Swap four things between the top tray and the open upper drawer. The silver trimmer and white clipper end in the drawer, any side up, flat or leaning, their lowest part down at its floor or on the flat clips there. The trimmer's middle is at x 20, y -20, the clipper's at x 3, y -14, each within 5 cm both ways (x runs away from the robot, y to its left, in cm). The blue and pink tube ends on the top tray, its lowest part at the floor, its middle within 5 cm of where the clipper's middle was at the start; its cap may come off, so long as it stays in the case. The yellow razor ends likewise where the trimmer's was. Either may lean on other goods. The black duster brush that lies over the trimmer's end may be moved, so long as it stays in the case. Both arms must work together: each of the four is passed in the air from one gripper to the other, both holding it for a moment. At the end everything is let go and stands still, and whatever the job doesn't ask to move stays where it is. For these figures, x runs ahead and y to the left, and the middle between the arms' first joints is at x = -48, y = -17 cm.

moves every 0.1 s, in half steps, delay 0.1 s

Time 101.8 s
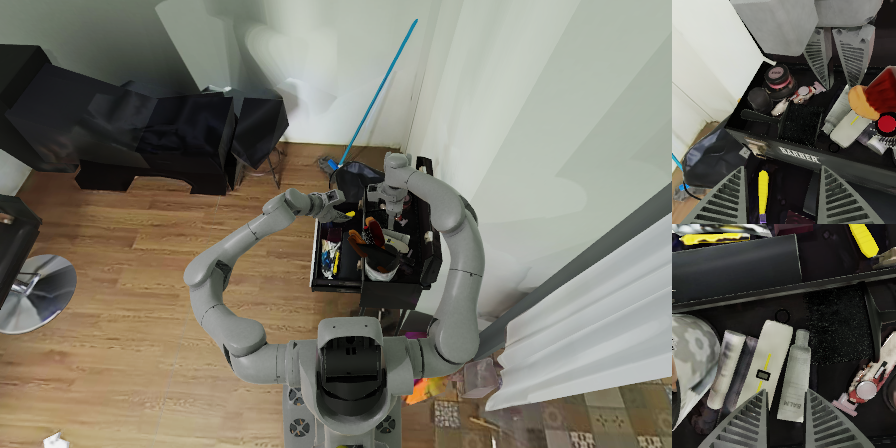C558 R556807442508600495520503598031e582699375 L511788448554573542532528409063e405728357

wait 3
R502484496500500498500
R502466492498500494500
R524484465493514490526
R543514444489528485526
R550544435486540493514
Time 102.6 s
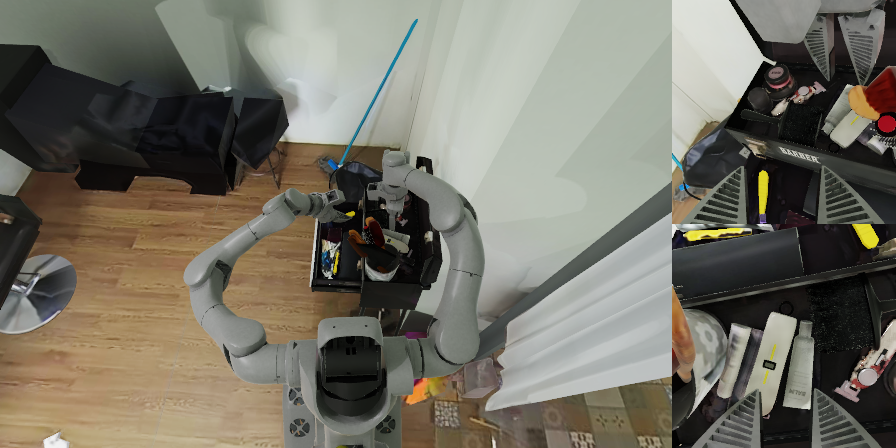C558 R558804439512599492526504597049e581697375 L511788448554573542532528409063e405728357

R548562434486544501500
R538556456488536503500
R519542477492524502500
R505524488494512500500
R499512490
